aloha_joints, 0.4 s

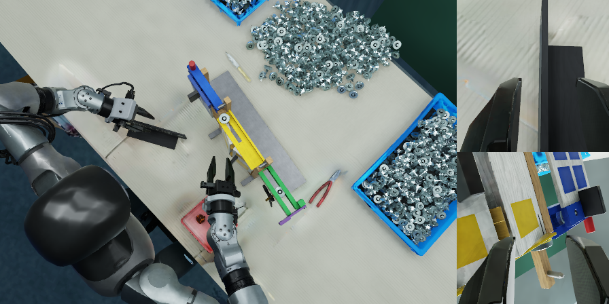R joints -70 -82 86 -42 -92 16 20, 269 -36 168, 63 69 -36, -63 72 29, 27. L joints -40 104 -82 -14 -62 -29 -27, 208 177 70, 41 -71 -58, -86 -51 1, 30. Camera 201 -133 1013, 11 12 -99, 72 -69 0
[-0.698, 1.818, -1.435, -0.239, -1.082, -0.510, -0.470, 0.36, -1.222, -1.430, 1.507, -0.733, -1.611, 0.278, 0.341, 0.32]

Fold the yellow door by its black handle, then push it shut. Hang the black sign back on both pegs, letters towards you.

[-0.701, 1.835, -1.434, -0.222, -1.068, -0.491, -0.492, 0.37, -1.113, -1.408, 1.403, -0.837, -0.709, 0.485, 0.080, 0.32]
